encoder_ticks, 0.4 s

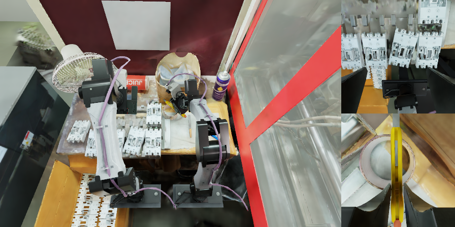R joints 5 106 71 -24 -25 -35, 419 -48 74, 43 46 -78, 74 -68 1, 19. L joints 10 85 109 -88 6 10, 269 180 308, 44 -2 -90, -1 -100 2, 87. Camera -81 9 921, 49 -2 -87, 0 -100 2
2109,3250,2858,1772,1767,1647,19,2167,3020,3292,1042,2116,2160,87

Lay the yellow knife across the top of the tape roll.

2116,3261,2856,1774,1744,1638,16,2167,3020,3292,1042,2116,2160,87
